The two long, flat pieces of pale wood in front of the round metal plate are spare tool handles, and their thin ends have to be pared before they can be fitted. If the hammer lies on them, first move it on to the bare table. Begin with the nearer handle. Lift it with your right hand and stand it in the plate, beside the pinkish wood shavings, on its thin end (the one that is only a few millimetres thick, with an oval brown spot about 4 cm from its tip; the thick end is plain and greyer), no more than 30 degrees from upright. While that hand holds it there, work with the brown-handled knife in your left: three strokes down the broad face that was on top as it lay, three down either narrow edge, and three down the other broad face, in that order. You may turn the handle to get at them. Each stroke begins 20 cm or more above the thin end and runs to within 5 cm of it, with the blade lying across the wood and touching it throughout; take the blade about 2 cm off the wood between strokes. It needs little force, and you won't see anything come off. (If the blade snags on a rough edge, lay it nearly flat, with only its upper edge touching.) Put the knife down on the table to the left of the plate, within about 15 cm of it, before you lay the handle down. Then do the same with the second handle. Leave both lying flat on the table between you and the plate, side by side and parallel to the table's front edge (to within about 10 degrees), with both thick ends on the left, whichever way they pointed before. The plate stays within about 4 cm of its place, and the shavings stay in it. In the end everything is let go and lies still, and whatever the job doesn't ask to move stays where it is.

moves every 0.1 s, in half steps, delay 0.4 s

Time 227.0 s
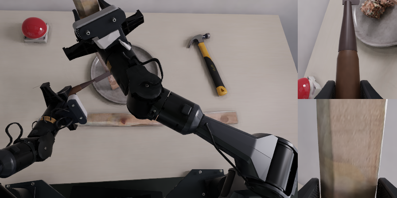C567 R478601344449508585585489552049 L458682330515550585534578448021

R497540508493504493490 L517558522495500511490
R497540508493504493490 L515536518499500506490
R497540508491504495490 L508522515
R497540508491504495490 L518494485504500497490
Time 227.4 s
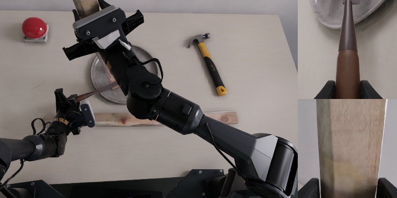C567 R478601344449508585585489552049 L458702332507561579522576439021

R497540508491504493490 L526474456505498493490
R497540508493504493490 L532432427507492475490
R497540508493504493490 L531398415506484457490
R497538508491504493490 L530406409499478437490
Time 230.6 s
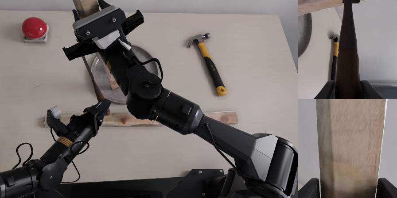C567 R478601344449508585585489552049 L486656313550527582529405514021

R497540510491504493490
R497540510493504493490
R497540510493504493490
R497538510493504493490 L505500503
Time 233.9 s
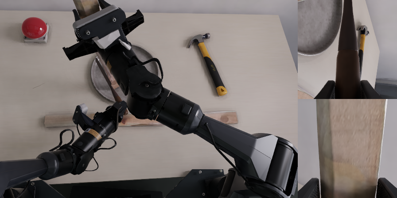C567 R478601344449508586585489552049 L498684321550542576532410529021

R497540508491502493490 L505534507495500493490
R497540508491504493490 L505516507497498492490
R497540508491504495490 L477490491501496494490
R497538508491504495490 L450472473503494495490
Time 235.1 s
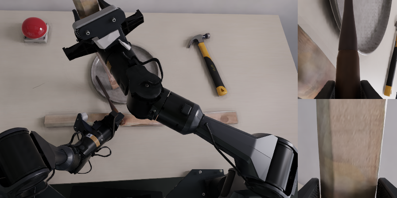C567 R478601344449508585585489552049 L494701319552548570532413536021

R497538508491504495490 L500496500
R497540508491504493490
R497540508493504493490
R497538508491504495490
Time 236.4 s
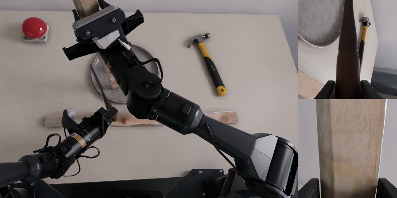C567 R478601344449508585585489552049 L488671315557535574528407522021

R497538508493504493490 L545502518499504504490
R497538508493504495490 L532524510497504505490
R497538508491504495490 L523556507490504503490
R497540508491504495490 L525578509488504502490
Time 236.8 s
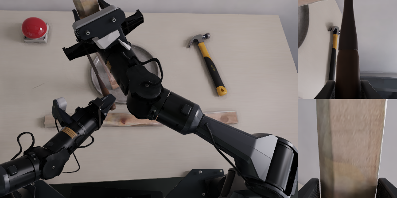C567 R478601344449508585585489552049 L492654318555529578529405515021

R497540508491504495490 L525608509484506502490
R497538508493504493490 L525624507482508502490
R497540508491504495490 L523630509482508501490
R497540508491504495490 L522628511480506499490
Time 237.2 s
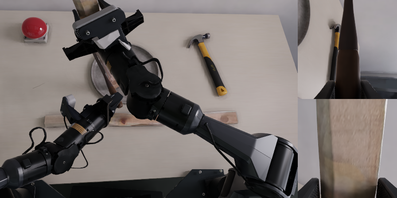C567 R478601344449508585585489552049 L495661319555533576529406519021

R497540508491504495490 L519626509480506499490
R497540508491504495490 L519620509482506499490
R497540508491504495490 L515598508486506498490
R497540508491504495490 L516574510490504497490
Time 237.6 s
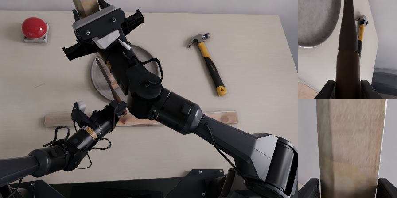C567 R478601344449508585585489552049 L498682320557542571530409529021

R497540508491504495490 L514542510495504497490
R497540508491504495490 L514524510
R497540508491504495490 L483496494
R497540508491504495490 L454478476504500499490
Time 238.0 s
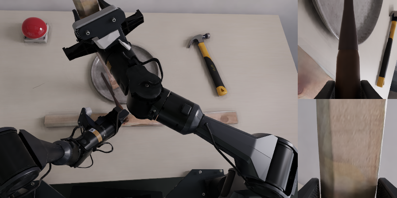C567 R478601344449508585585489552049 L499701320558549565531413538021

R497540508491504495490 L441416466512508500490
R497540508491504495490 L441360466518516499490
R497540508491504495490 L454306476531512504490
R497540508491504495490 L465286479536508511490
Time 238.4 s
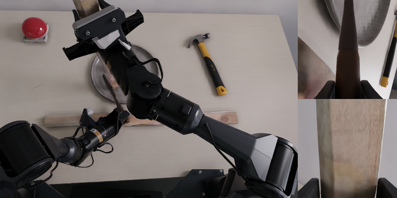C567 R478601344449508585585489552049 L495699318559548565530412537021

R497540508491504495490 L487328494530500514490
R497540508491504495490 L513374508520500511490
R497540508491504495490 L537434521509500507490
R497540508491504495490 L548470528
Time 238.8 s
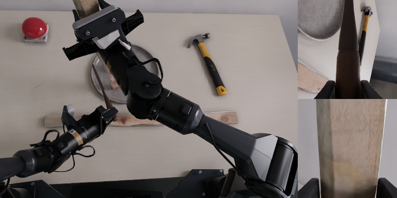C567 R478601344449508585585489552049 L488671315563536568530407522021

R497540508491504495490 L541502520499504504490
R497540508491504495490 L528524514497504505490
R497540508491504495490 L523554509492504503490
R497540508491504495490 L526574511490504501490
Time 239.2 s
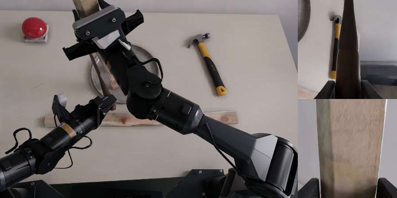C567 R478601344449508585585489552049 L492655317561532572531406515021

R497540508491504495490 L525604509486506502490
R497540508491504495490 L523622509482506501490
R497540508491504495490 L521628509482508499490
R497540508491504495490 L519628509479506497490
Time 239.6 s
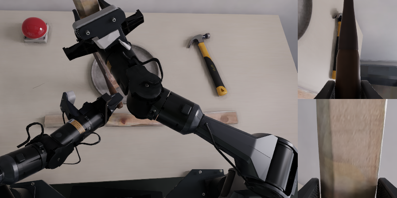C567 R478601344449508585585489552049 L495664319561537570531407521021

R497540508491504495490 L519624509481506497490
R497540508491504495490 L519618509481506497490
R497540508491504495490 L516596510486506498490
R497540508491504495490 L514572510490504497490
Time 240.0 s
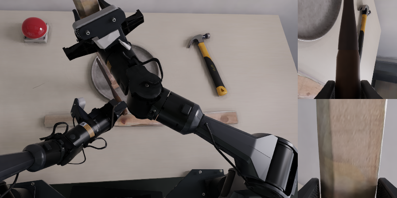C567 R478601344449508585585489552049 L498683320563543565532410529021

R497540508491504495490 L514542510495504497490
R497540508491504495490 L512524511
R497540508491504495490 L481498495
R497540508491504495490 L452480476504500501490
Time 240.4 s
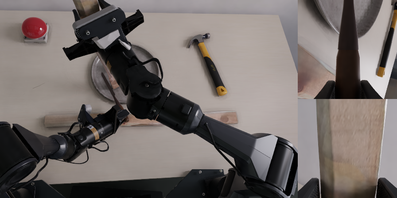C567 R478601344449508585585489552049 L499700320564549559532413538020

R497540508491504495490 L440460478513500520490
R497540508491504495490 L440442488522500539490
R497540508491504495490 L443452514524504557490
R497540508491504495490 L441476524522508568490
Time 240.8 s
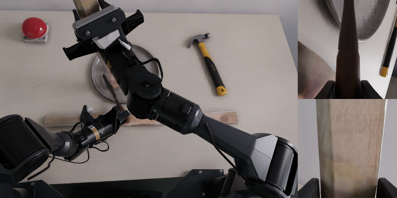C567 R478601344449508585585488552049 L497701319565548558531413538020

R497540508491504495490 L446494530514516571490
R497540508491504495490 L450492535512520569490
R497540508491504495490 L457486536509528565490
R497540508491504495490 L460482534507534562490
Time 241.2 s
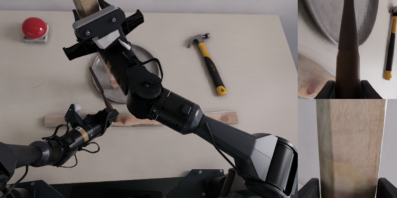C567 R478601344449508585585488552049 L488692319554555564552419527020

R497540508491504495490 L462478530500542559490
R497540508491504495490 L461478524498548555490
R497540508491504495490 L459470528499548549490
R497538508491504495490 L460464532502550544490
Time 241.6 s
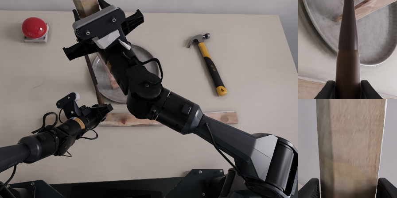C567 R478601344449508585585488552049 L479690324539570560582445511020

R497540508491504495490 L462458532503550536490
R497540508491504495490 L462456530502552532490
R497538508491504495490 L459456526504556528490
R497540508491504495490 L459454526503558524490
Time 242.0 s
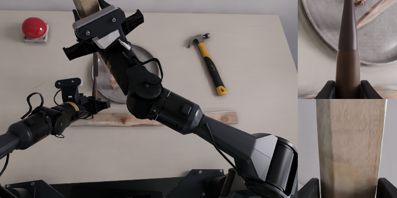C567 R478601344449508585585488552049 L474687328534579550594466492020

R497540508491504495490 L457452524505558520490
R497538508491504495490 L453452525506558517490
R497540508491504495490 L447456524508560515490
R497540508491504495490 L441460522508560515490
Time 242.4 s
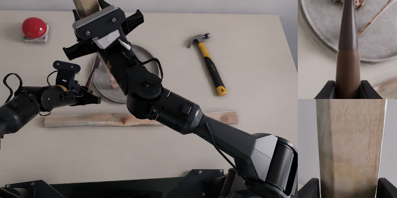C567 R478601344449508585585488552049 L466679333535584541590482461020

R497538508491504495490 L436462521512560512490
R497540508491504495490 L432462520514560510490
R497540508491504495490 L459464512513552506490
R497538508491504495490 L488464504511544505490
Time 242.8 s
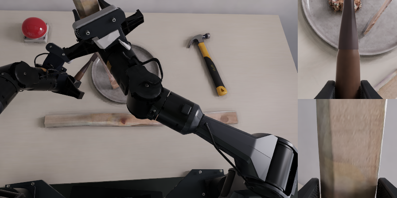C567 R478601344449508585585488552049 L458672337539585536577491437020

R497540508491504495490 L506478497504528501490
R497540508491504495490 L507488495500516498490
R497538508491504495490 L506498497496508499490
R497540508491504495490 L504500499496504499490
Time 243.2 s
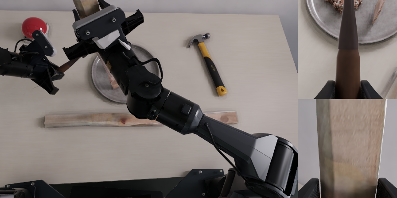C567 R478601344449508585585488552049 L450665340544584532556502417020

R497538508491504495490
R497538508491504495490
R497538508491504495490
R497538508493504495490
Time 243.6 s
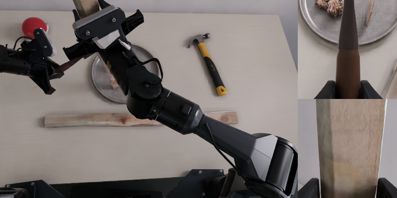C567 R478601344449508585585488552049 L451664340546584531552503415020

R497538508491504495490
R497540508491504495490
R497540508491504495490
R497538508491504495490
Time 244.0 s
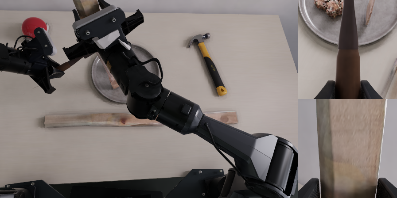C567 R478601344449508585585488552049 L451664340546584529551502414020

R497540508491504495490 L503500495501500496490
R497540508491504495490 L507498491501500494490
R497538508491504495490 L508500487501502492490
R497538508491504495490 L510500482501502492490
R497540508491504495490 L509498479503502492490
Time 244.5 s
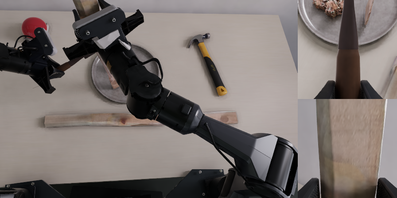C567 R478601344449508585585488552049 L451664340547583529551501414020

R497538508491504495490 L509496481503500494490
R497538508491504495490 L509496481
R497538508491504495490 L508498483
R497538508493504495490 L509498481
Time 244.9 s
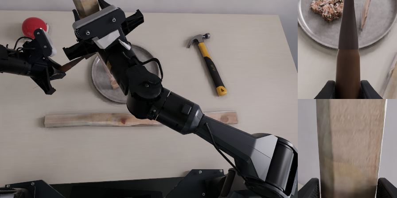C567 R478601344449508585585488552049 L453664338551581529550499413020

R497538508491504495490 L510498482
R497540508491504495490 L512498482
R497540508491504495490 L512498482
R497538508491504495490 L511500480
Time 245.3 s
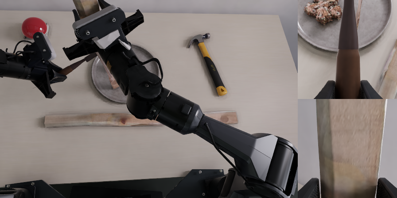C567 R478601344449508585585488552049 L453664336552580529550499413020

R497540508491504495490 L513500478
R497538508491504495490 L515500478
R497538508491504495490 L517500475
R497538508491504495490 L518500473
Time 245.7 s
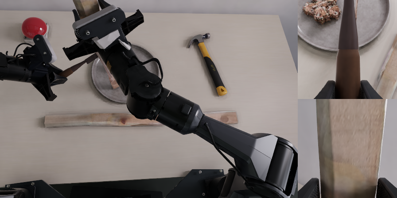C567 R478601344449508585585488552049 L454664334552580530551499414020

R497538508493504495490 L500500500500500500490
R497538508493504495490 L500500500
R497540508491504495490
R497540508491504495490 L503500495
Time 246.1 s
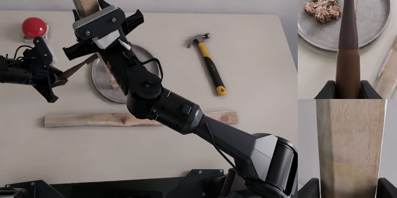C567 R478601344449508585585488552049 L454664334551580532554499416020

R497540508491504495490 L503510495498502502490
R497540508491504495490 L505520495497502505490
R497540508491504495490 L507550495489502512490
R497540508491504495490 L509576493482502517490
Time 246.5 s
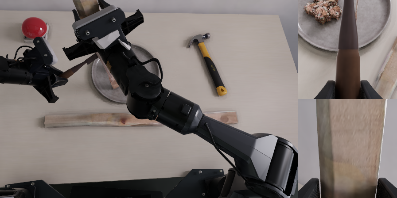C567 R478601344449508585585488552049 L455664334551580532553499415020

R497540508491504495490 L511602488477504523490
R497540508491504495490 L510616486473504526490
R497538508491504495490 L512622488474504528490
R497540508491504495490 L513622490472504528490
R497540508491504495490 L515618492474504528490
R497538508491504495490 L516612496476502528490
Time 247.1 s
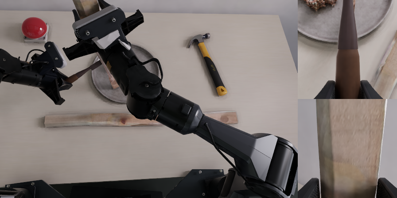C567 R478601344449508585585488552049 L457679334542588521552495415021

R497536508493504495490 L514590498483504523490
R497538508493504495490 L512570498486504518490
R499538508491504495490 L508544499492504513490
R497538508491504495490 L506528497495504509490
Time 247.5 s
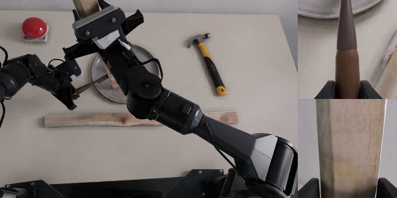C567 R478601344449508585585488552049 L458696333530595508553490416021

R497538508491504495490 L487496520502504502490
R499536508493504495490 L468474543508504497490
R499536508493504495490 L471474536508504497490
R499536508491504495490 L479484521
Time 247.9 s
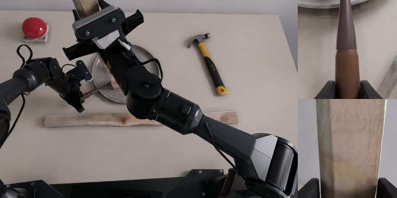C567 R478601344449508585585488552049 L460705334524597502554488417021

R497538508491504495490 L494496501
R499536508493504495490 L501500496
R499536508491504495490 L501500496
R499536508491504495490
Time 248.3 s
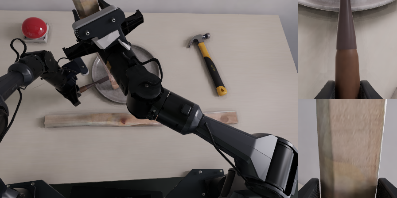C567 R478601344449508585585488552049 L456702339525597505553491416021

R499536508493504495490
R499536508491504495490
R499536508491504495490 L488440504512508486490
R499536508493504495490 L477380509525514474490
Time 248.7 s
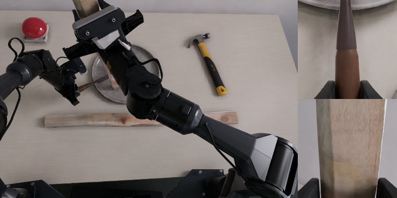C567 R478601344449508585585488552049 L456702339525597505553490416021

R499536508491504495490 L473322508539510462490
R499536508491504495490 L474296502548502455490
R499536508493504495490 L494332483539498462490
R499536508491504495490 L511380462526498472490
